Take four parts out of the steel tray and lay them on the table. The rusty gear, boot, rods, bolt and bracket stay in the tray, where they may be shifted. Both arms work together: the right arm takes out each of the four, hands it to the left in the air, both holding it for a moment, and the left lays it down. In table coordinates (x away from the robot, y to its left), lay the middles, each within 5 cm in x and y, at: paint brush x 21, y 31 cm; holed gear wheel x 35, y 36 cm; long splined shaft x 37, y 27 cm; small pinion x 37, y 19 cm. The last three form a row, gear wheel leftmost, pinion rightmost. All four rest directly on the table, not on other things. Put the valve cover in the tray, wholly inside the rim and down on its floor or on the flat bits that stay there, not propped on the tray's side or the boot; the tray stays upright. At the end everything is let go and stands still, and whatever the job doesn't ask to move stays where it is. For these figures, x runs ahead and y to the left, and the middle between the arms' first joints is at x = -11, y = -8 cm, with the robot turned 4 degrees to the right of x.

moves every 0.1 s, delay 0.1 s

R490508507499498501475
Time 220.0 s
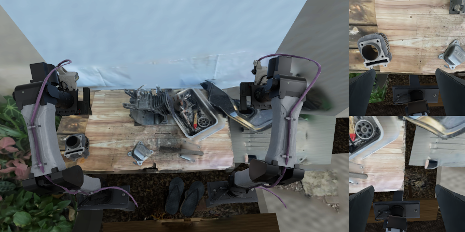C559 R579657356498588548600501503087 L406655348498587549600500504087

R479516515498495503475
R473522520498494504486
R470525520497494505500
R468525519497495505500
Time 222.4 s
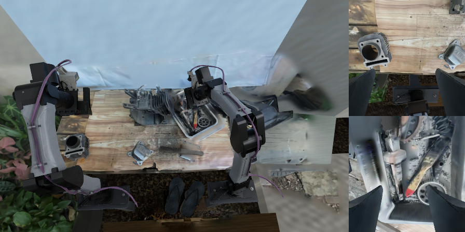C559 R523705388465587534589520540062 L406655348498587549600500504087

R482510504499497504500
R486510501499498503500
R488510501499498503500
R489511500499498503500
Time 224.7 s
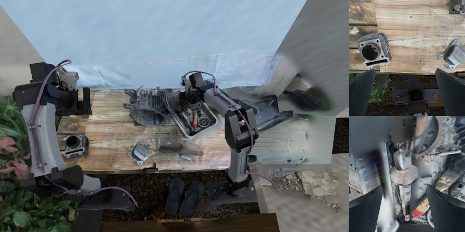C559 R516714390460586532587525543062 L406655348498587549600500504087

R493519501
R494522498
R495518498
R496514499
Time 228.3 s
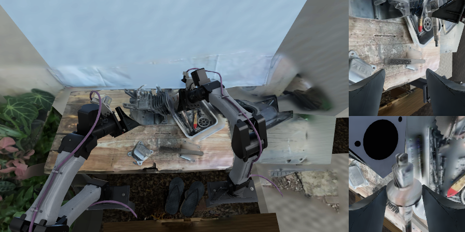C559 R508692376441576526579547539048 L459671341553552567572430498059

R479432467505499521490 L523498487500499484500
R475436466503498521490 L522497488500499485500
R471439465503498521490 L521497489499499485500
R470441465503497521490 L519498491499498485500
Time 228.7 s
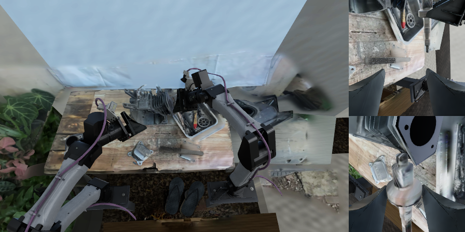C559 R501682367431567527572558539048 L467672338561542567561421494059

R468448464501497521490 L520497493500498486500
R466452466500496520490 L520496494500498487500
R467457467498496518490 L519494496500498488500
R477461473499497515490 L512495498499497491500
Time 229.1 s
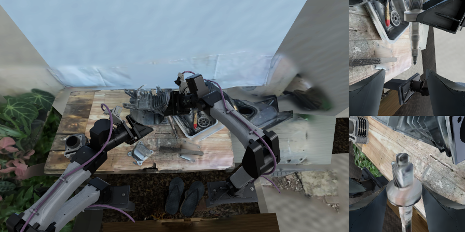C559 R489677359422559523563567539048 L475672336567532567550414491059

R489462482501498512490 L512492502500497493500
R498461489503499510490 L514490505501498494500
R501460492505499510490 L516491507502498495500
R501460493506499510490 L510494505501498497500
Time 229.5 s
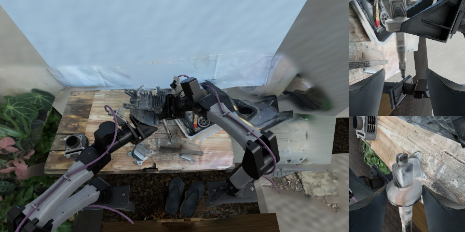C559 R487678356421558520561571536048 L480671337568528568545411490059

R501460492506498510490 L508493505501498497500
R501461492506498509490 L508490505502498497500
R501464493506498508490 L509489505502499497500
R500473496505499506490 L509488505502499497500
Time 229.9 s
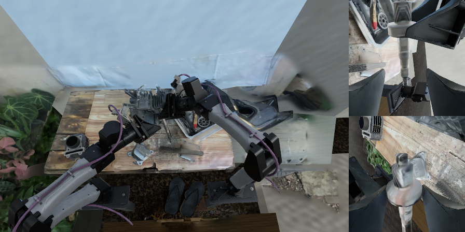C559 R487672354418553520557573538048 L482672338568528568545411491059

R499484499503499504490 L508485506503499496500
R500493502 L509482505504499496500
R500496503 L508481505504499496500
R500497504 L506481504503499496500
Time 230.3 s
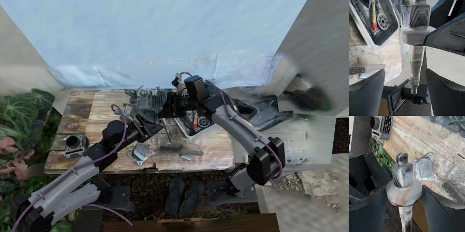C559 R486668353416550520554574540048 L485673339568527568545411491059

R500497504 L504480503503499496500
R500498504 L503479502504499495500
R500499503 L503478502504500495500
R500501502 L503479502503500496500
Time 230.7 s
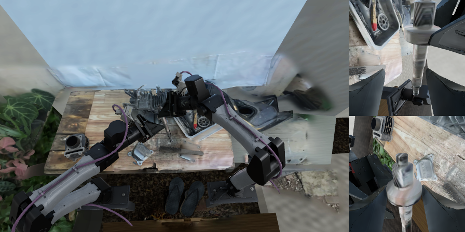C559 R486667353416549521553574541048 L485672340567527569545411491059

R500502502 L503481502503500496500
R500502502 L502482502503500496500
R500502502 L502488501502500498500
R500502501 L501493500
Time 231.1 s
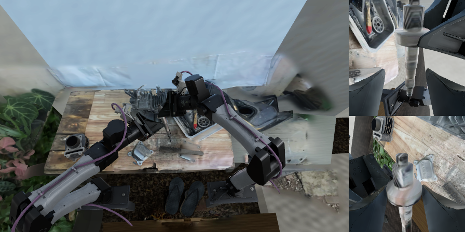C559 R486667353415549521553574541048 L485669340568524570543410489059

R500502501 L501495500
R500503501
R500503501
R500503501
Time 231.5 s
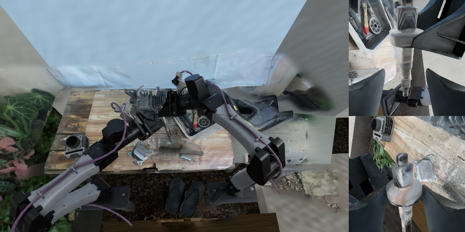C559 R486667353415549521553574541048 L486667340568523570542410488059

R500503501 L504502502
R500503501 L508504504
R500502501 L511506505
R500502501 L510505506
R500502500 L507503504
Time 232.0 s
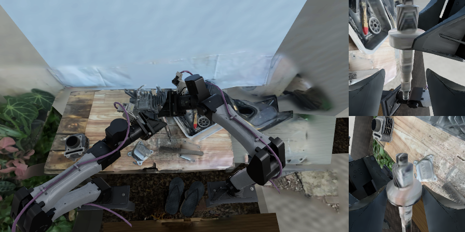C559 R486667353416549521553574541048 L489669341568524569543410488059

L506502504
L507501504
L506502504
L505502504
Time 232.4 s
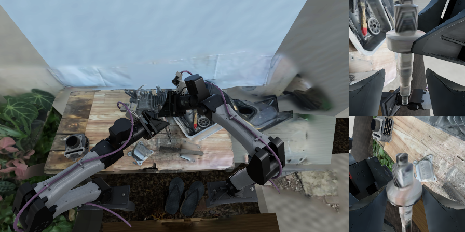C559 R486667354416550521554574541048 L491670342568524569543410488059

L505501504
L504501504
L504501503
L502501502
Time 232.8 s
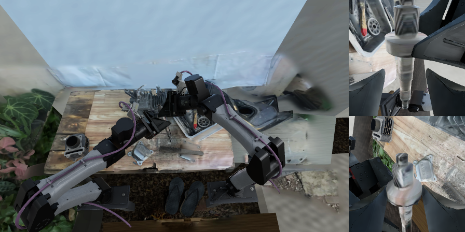C559 R486667354416550521554574541048 L492670343568524570543410488059

L502500501
hold
hold
L501500502500500499460
L501500502500500499460
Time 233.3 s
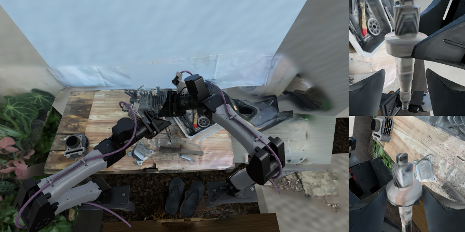C559 R486667354416550521554574541048 L492670343568523570543410488042

L500501501500500500467
L500500500500500500488
L500500500500500500489
L500500500500500500489
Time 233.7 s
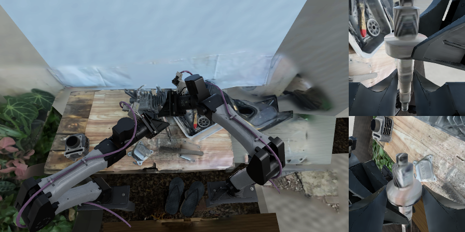C559 R486667354416550521554574541048 L492670344568523570543410488021

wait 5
R500501500500500500518
R500501500500500500517
R500501500500500499513
R501503499 L500494499
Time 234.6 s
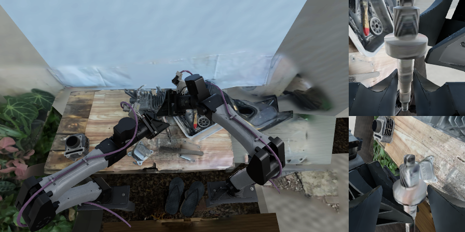C559 R486667354415549521553574541064 L492672344567525569544411490021

R501502500 L499494500
R502502500 L499494500
R510499504499502498500 L485496497501498501490
R519496507499503496500 L470498494500497503490
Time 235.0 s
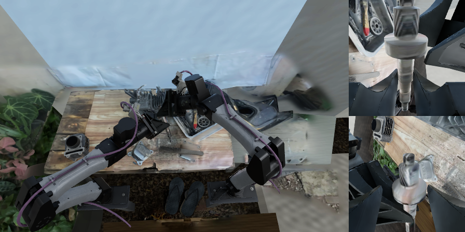C559 R487667353416550520554574540064 L492672343567526569545411491021

R526493510501503496500 L458498491500496505490
R520493509503502497500 L466498494502497503490
R516500509503502495500 L469505494501498505490
R514506509502502493500 L467515493498498508490
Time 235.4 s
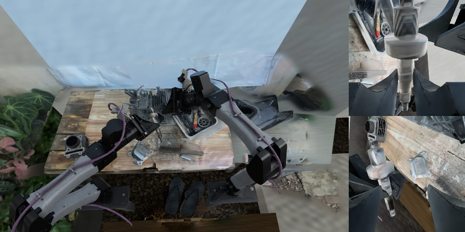C559 R493666356419555522559572536064 L480670342561528574548412494021

R517511514502504492500 L459521492497497511490
R514513514502504492500 L470513494500498508490
R514519515500505491500 L471511494500499508490
R514522517499506489500 L468514493498499509490
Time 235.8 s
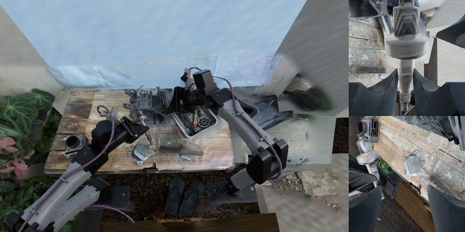C559 R497667357423559525564569535064 L469674340554537576556417501021

R516526520499507488500 L460517494497497511490
R513523518500506490500 L472509496500499508490
R514523517499506489500 L473508497499500509490
R516524517499506489500 L470510498497500511490
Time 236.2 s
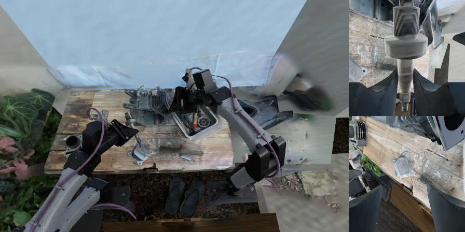C559 R500672361429565528571564530064 L456679338544547577563423510021

R518527519498506487500 L463510501496498512490
R515524516499505489500 L476498503501501509490
R515523516499505489500 L479495509501503509490
R517524517499506489500 L476499514498503510490
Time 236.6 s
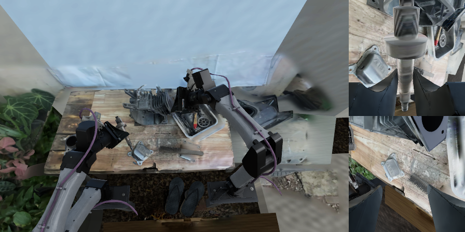C559 R503677364437571530577558526064 L445685338533557575570432520021

R519526519498507487500 L469505518495501512490
R520529519498507486463 L471508523495501513490
R520528519498507486463 L475508526495503513490
R521527518498507486480 L475509529495503513490
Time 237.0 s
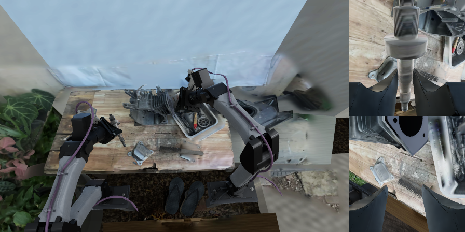C559 R507682368446578532584550520028 L435690345524568569577443529021

R518522515499505489500 L479505523498502511490
R518522515499505489500 L479505525498502511490
R519523515498506488500 L478506529498502511490
R520527516497507487500 L475509535497501512490
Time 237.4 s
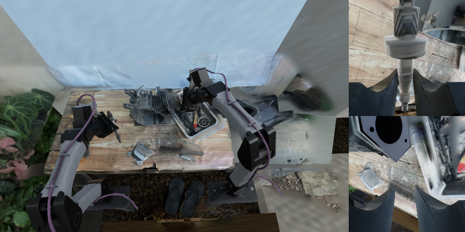C559 R511686372454582534589543516027 L429694353517575564582453532021

R517524513498505489500 L479508526498501510490
R518524513498505488500 L479508526498501510490
R520523514498506488500 L477508530497501510490
R522526516497507487500 L474511536496501511490
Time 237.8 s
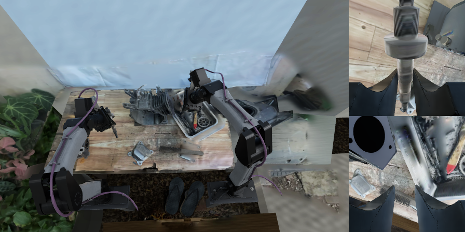C559 R514691375463586535593536511027 L423699361510580560586463534021

R519523513497506488500 L478509527497501510490
R519523513497505488500 L478510526498501510490
R520523513498506488500 L476510529497501510490
R522526515497507487500 L472513535496501511490
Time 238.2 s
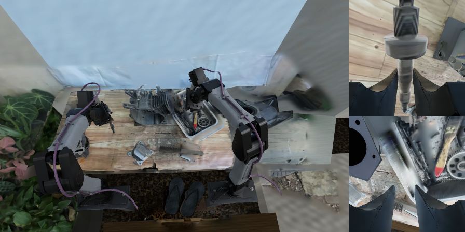C559 R518696378472589535596528506027 L417704370504583555589472535021

R520523511497506488500 L477510526497501510490
R520524512497506488500 L476511525497501510490
R521523512497506488500 L474512528497501511490
R522526514497507487500 L471515534496501512490
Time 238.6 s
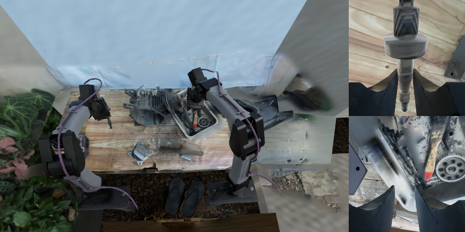C559 R522700382481592535598519502027 L411709379497586551592481535021

R520523510497506488500 L475513524496500510490
R520525509497506489500 L475514521496500509490
R519524509498506489500 L476513521496501509490
R519525510498506490500 L476513522496501509490
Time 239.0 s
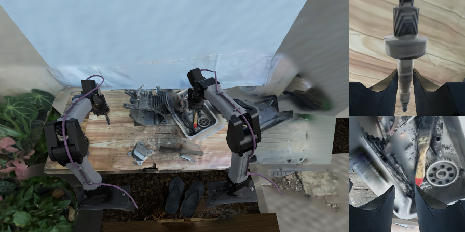C559 R526705384490594534599511498027 L405715387491587548593490536021

R517524510498506490500 L478514517496501509490
R515521509498506492500 L481511512496500507490
R513520507499505493500 L485510508497500506490
R511519506499504494500 L487509505498500504490
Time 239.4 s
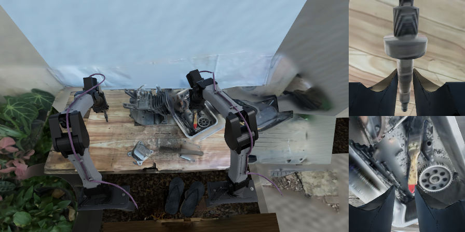C559 R528709386496594533600506495027 L401719392486588545594497535021

R510520504499504495500 L489509503498500504490
R511522502498504495500 L489509503498500503490
R511524500497504495500 L490510502498500503490
R512527497496503494500 L490509503499500503490
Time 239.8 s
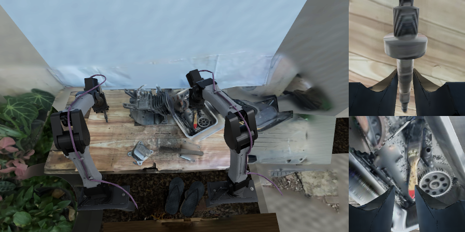C559 R528710388497593536600506494027 L401722392486589544594498534021

R512529495495503494500 L490508503499499503490
R512528494495503494500 L491507501498499503490
R512525494495503495500 L491507499498499502490
R511522495495503495500 L491504499
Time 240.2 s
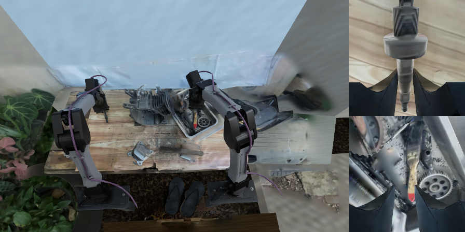C559 R528712389498593536600505494027 L400724393485589544594499534021

R511521495495503495500 L492502500
R511521495495503495500 L492502498
R511520495495503495500 L493502498
R509517495496502496500 L493502499
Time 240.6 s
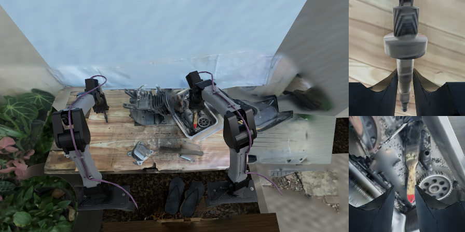C559 R529714388500594534600503492027 L399724393484588544594499535021

R506511496498501497500 L496502499
R503504498 L498501500
hold
hold
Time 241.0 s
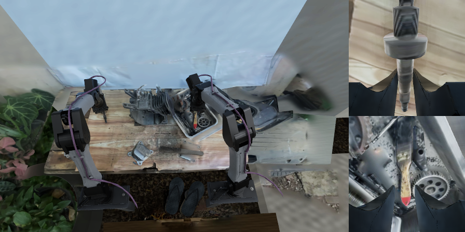C559 R531717387503595532600500491027 L398725393483588544594501535021

hold
hold
hold
R500508501 L500500499500500500517
R500516501 L500500499500500500517
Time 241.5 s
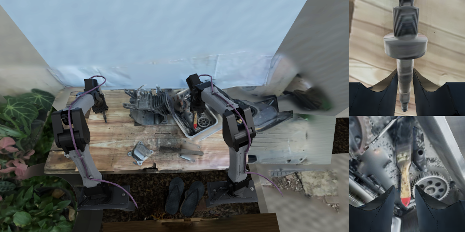C559 R531718388503594533600500491027 L398724394483588544594501535023

R500521500 L500501499499500500513
R501523498 L501504496
R501521498 L502494496
R501518497 L502483496
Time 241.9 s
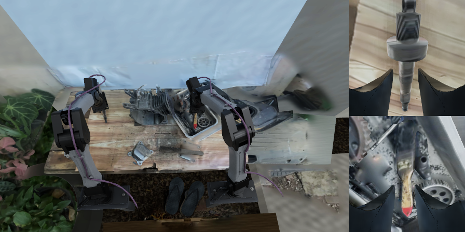C559 R531724388503594534600500491027 L398723394483588543594501535036

R501513498 L502473498500500499500
R501511499 L502466500503500498500
R501508499 L506461491505501495528
R501507499 L509456485508501491528
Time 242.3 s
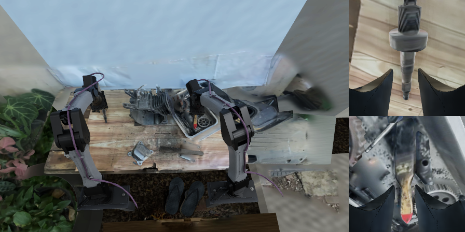C559 R531727388503594534600500491027 L398718392483590540594502535048

R501505499 L513458478510501487516
R500504500 L519469469508501484500
R500504499498500500477 L524482464505502481500
R500503499499500500477 L527487465504502480500
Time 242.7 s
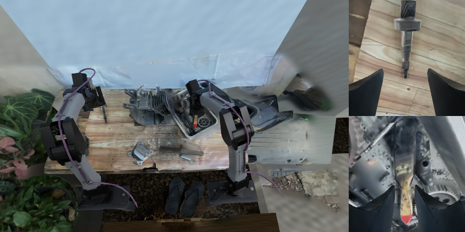C559 R531727388503594533600500491016 L399704386491586551593489535064

R500502500499500500489 L528486466505502480500
R500502500499500500490 L529484467506502480500
R500502500499500500490 L530483468506502479500
L531484469506503479500
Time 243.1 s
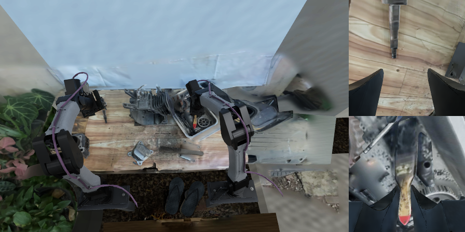C559 R531727388503594533600500491016 L405698377505582557590472533064

R498487501 L531486470506503479500
R495472503 L532487471505503479500
R494471505 L527492477503503483500
R488461510505500505490 L527493478503503483500
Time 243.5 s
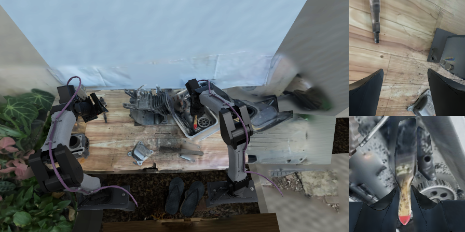C559 R531725386504596528600498491016 L411692370517575563585456528064

R484454506506500507490 L529493476503503483500
R483457505506499508490 L525495478502503485500
R477457500509499515490 L527491478503503484500
R472456494511498521490 L529491476504503482500
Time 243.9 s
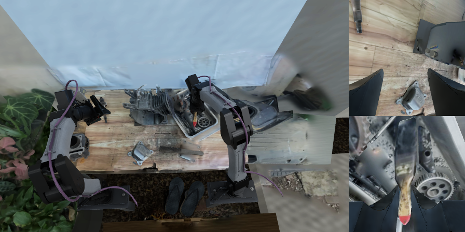C559 R530720387501596528600501490016 L416689366526570567581446524064

R469453486512497527490 L534490472504504480500
R469454479510496528490 L537488472504504479500
R470457475508496529490 L538489473503505478500
R472460474507496529490 L540490473502506478500
